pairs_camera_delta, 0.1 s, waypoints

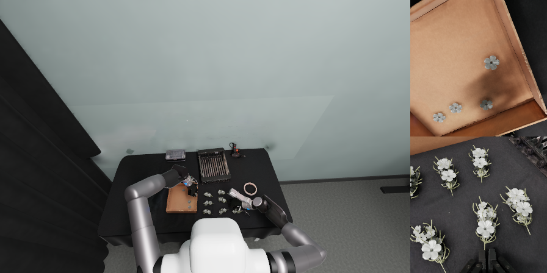R 161 464 1263, -66 20 73, 44 -69 58, 4. L -66 400 1250, 24 71 66, 44 -69 58, 19. Camera 1277, -1 -65 -76

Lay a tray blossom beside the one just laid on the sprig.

R: position x=+0 y=+0 z=+0 rotation rx=-0.3 ry=-0.2 rz=-0.2 grip=-3 | L: position x=+31 y=+5 z=+0 rotation rx=+0.0 ry=-0.1 rz=+0.0 grip=-7
